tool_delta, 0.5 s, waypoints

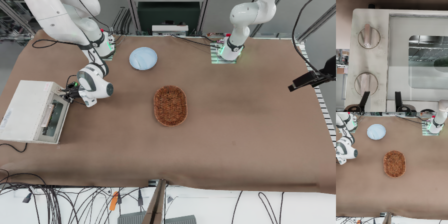R -654 751 376, -96 27 6, -6 2 -100, 32. Camera 923, 0 95 32, 100 0 0

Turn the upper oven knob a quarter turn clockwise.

R514471527498484502499
